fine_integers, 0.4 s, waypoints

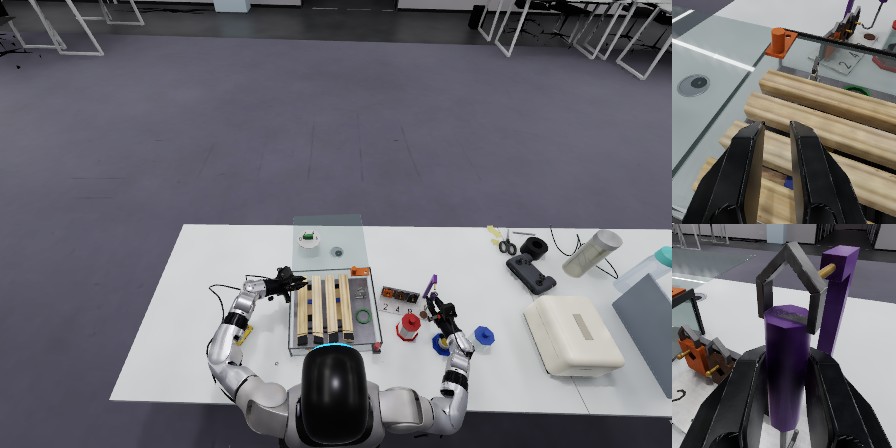R 335 -331 121, 96 26 -9, 26 -97 1, 17. L 383 87 162, 37 -85 -38, -91 -41 1, 13. Camera -108 13 1027, 65 -3 -76, -3 -100 2
33524,-33060,12085,-21854,-2968,-19930,1669,38266,8655,16202,18498,-11886,12282,1303

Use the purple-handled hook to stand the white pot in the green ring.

32997,-32908,11991,-21893,-2775,-19864,0,38290,8685,16248,18494,-11820,12272,1174
